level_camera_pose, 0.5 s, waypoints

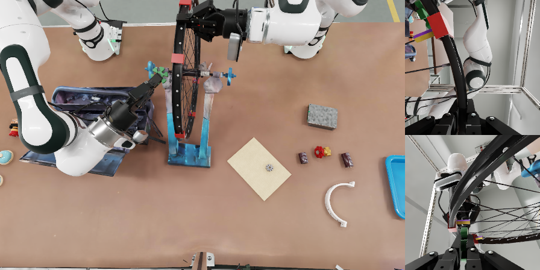R -134 584 370, 70 -22 68, -6 93 36, 10. L -64 516 509, -99 1 12, -1 -100 -1, 13. Camera 1062, -1 94 33, 100 1 0
R466646342570478568494593536010 L484629377401501512499400499013

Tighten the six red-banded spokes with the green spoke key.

R474644346571480568495594533000 L486629376401502511498400498000
